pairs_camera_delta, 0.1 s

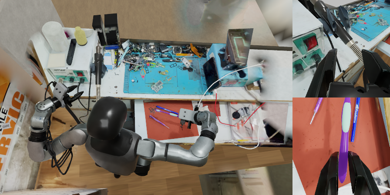R 194 103 978, -43 9 90, 23 -95 21, 12. L -312 -35 881, 62 -49 61, 73 65 -22, 37. Camera 1021, 0 -33 -94

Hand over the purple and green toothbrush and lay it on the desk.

R: position x=-29 y=-18 z=-10 rotation rx=+1.0 ry=-1.2 rz=-2.1 grip=-12 | L: position x=+22 y=-4 z=+7 rotation rx=+3.1 ry=+3.4 rz=+3.1 grip=-1
